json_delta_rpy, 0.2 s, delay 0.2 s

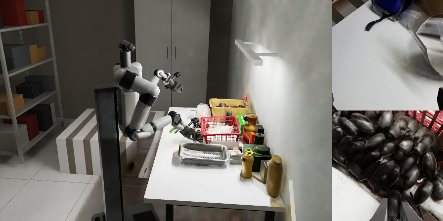R 452 -55 14, 63 13 -77, 21 -98 0, 11. L 503 344 230, 70 25 -67, 33 -95 0, 89. Base. Camera -346 -1672 866, 33 88 -34, 94 -35 0

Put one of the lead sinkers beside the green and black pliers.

{"right": {"position": {"x": -2.1, "y": -1.1, "z": -1.8}, "rotation": {"roll": 0.0, "pitch": 0.8, "yaw": 0.0}, "grip": 0.00}}
